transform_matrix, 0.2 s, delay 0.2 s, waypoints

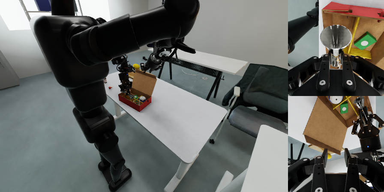R 381 -65 289, 24 65 -73, -89 44 10, 39. L 287 53 88, -11 -43 -90, 95 21 -22, 22. Camera -128 -590 602, 55 60 -58, 74 -67 1
right matrix: -0.389 -0.890 0.237 0.381 -0.621 0.444 0.646 -0.065 -0.681 0.104 -0.725 0.289; gripper: 0.039
left matrix: -0.280 0.954 -0.109 0.287 0.879 0.209 -0.430 0.053 -0.387 -0.216 -0.896 0.088; gripper: 0.022

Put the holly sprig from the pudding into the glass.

right matrix: -0.389 -0.890 0.237 0.381 -0.620 0.444 0.647 -0.065 -0.681 0.105 -0.724 0.289; gripper: 0.040
left matrix: -0.285 0.953 -0.107 0.287 0.874 0.212 -0.436 0.050 -0.393 -0.218 -0.893 0.067; gripper: 0.000
